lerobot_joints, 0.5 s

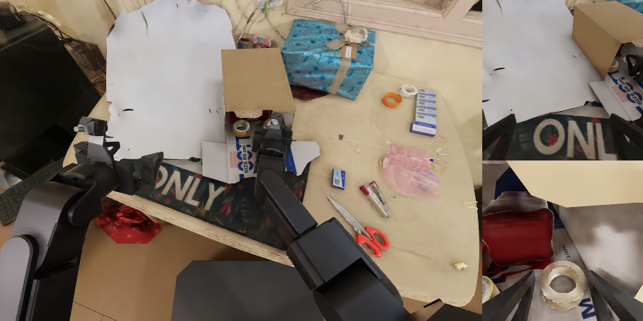R joints -11 -6 29 -70 -6 -38 4, 627 -70 45, 96 -15 -23, -16 -99 0, 58. L joints -16 -18 8 126 24 -10 -51, 455 243 172, 84 -22 -50, -25 -97 0, 99. Torso joints 58. Base. Camera 218 27 552, 49 0 -87, 0 -100 0
{"right_j1.pos": -11.3, "right_j2.pos": -6.1, "right_j3.pos": 28.6, "right_j4.pos": -70.1, "right_j5.pos": -5.7, "right_j6.pos": -37.9, "right_j7.pos": 4.3, "right_grip.pos": 58, "left_j1.pos": -15.9, "left_j2.pos": -17.8, "left_j3.pos": 8.3, "left_j4.pos": 125.7, "left_j5.pos": 24.4, "left_j6.pos": -9.8, "left_j7.pos": -50.6, "left_grip.pos": 99, "t1.pos": 57.7, "forward.pos": 0.0, "left.pos": 0.0, "turn_left.pos": 0.0}

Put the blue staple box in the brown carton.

{"right_j1.pos": -2.0, "right_j2.pos": -3.0, "right_j3.pos": 35.3, "right_j4.pos": -82.1, "right_j5.pos": -2.4, "right_j6.pos": -44.2, "right_j7.pos": 7.8, "right_grip.pos": 58, "left_j1.pos": -15.9, "left_j2.pos": -17.8, "left_j3.pos": 8.3, "left_j4.pos": 125.7, "left_j5.pos": 24.4, "left_j6.pos": -9.8, "left_j7.pos": -50.6, "left_grip.pos": 99, "t1.pos": 57.7, "forward.pos": -0.3, "left.pos": -0.3, "turn_left.pos": 0.0}
